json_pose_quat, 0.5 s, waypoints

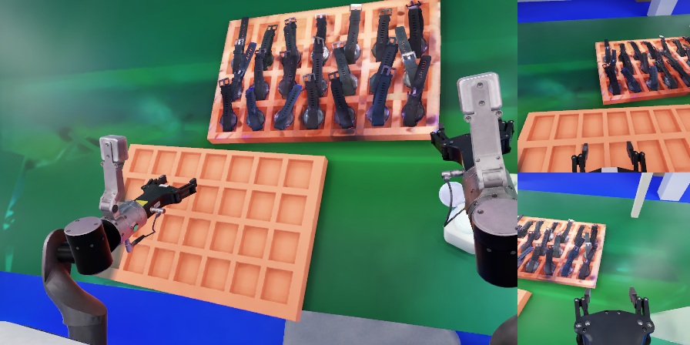R 470 -235 179, 82 10 -57, 13 -99 2, 71. L 400 321 99, 69 -7 -72, -9 -100 1, 71. Camera 147 -204 863, 31 39 -87, 14 -92 -36
{"right": {"position": [0.470, -0.235, 0.179], "rotation": [0.023, -0.882, -0.063, -0.466], "gripper": 0.071}, "left": {"position": [0.400, 0.321, 0.099], "rotation": [0.019, 0.926, -0.041, 0.375], "gripper": 0.071}}

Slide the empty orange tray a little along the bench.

{"left": {"position": [0.386, 0.321, 0.093], "rotation": [0.016, 0.929, -0.033, 0.368]}}
